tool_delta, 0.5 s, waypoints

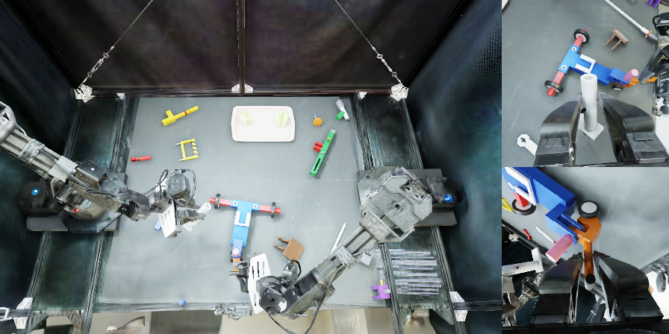R -25 897 105, -51 72 47, 6 58 -81, 11. L -124 811 239, 73 67 11, 29 -17 -94, 19. Camera 974, 1 91 42, 100 -2 0

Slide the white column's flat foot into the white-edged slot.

R500500500500500500489 L543478578532564504481
